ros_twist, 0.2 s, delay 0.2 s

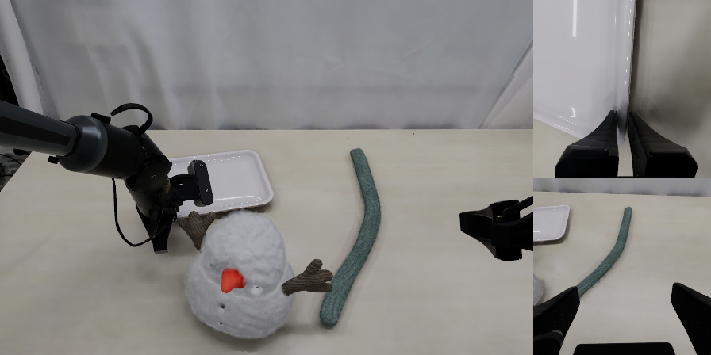R 250 -287 226, 72 12 -68, 16 -99 0, 93. L 417 169 27, 38 11 -92, -90 -21 -39, 12. Camera 5 -3 494, 75 -3 -66, -1 -100 3

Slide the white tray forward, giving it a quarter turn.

right_twist: {linear: {x: 0.000, y: 0.000, z: 0.000}, angular: {x: 0.00, y: 0.00, z: 0.00}}
right_gripper: {position: 0.092}
left_twist: {linear: {x: -0.034, y: 0.045, z: 0.004}, angular: {x: 0.01, y: 0.01, z: 0.72}}
left_gripper: {position: 0.000}
